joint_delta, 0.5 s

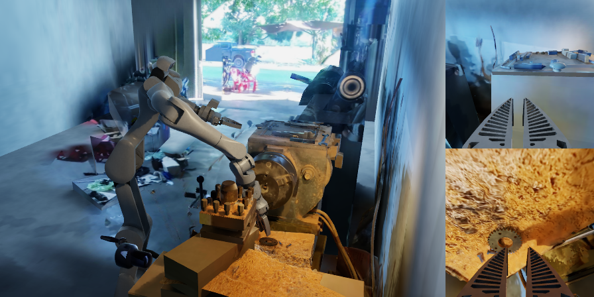R joints 74 -75 -158 -101 -107 33 -12, 506 -409 6, 30 14 -94, -58 81 -6, 38. L joints 167 57 -47 -168 -41 -13 49, 362 254 267, 94 -2 -33, -2 -100 -1, 20. Base. Camera 455 -1864 905, -8 94 -34, 100 9 0

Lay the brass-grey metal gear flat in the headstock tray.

R493501503503504495502501 L500500500500500500500499 B500500500
